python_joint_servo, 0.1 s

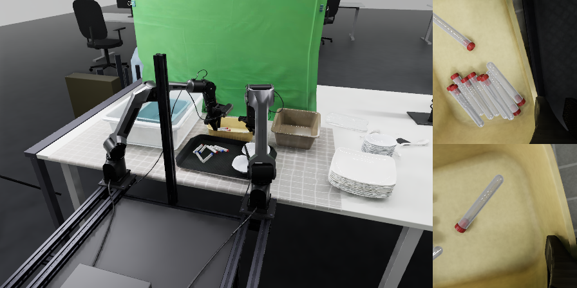R joints 15 115 -81 -8 40 32, 446 -191 57, 33 -1 -94, -18 -98 -6, 8. L joints -41 125 -109 -1 64 66, 381 -22 93, 16 -15 -98, -95 24 -20, 18. Camera -906 -398 774, 83 24 -50, 28 -96 0
right.servo_j([0.265, 2.013, -1.407, -0.139, 0.702, 0.566])
right.gripper.move(0.008)
left.servo_j([-0.714, 2.178, -1.896, -0.011, 1.124, 1.144])
left.gripper.move(0.018)

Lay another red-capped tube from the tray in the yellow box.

right.gripper.move(0.002)
left.servo_j([-0.756, 2.139, -1.824, -0.041, 1.152, 1.261])
